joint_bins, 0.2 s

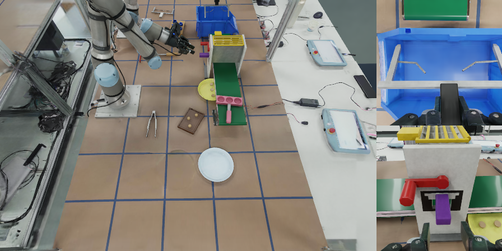R joints 115 -74 142 -216 -113 13, 461 -123 186, 86 -2 -50, -2 -100 0, 42. L joints -80 -110 -84 -75 89 100, 643 344 234, 2 -2 -100, -100 -2 -2, 25. Camera 427 -1124 998, 0 50 -87, 100 -1 -1

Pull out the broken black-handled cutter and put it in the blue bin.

128 128 128 128 128 128 121 128 128 128 128 128 127 1
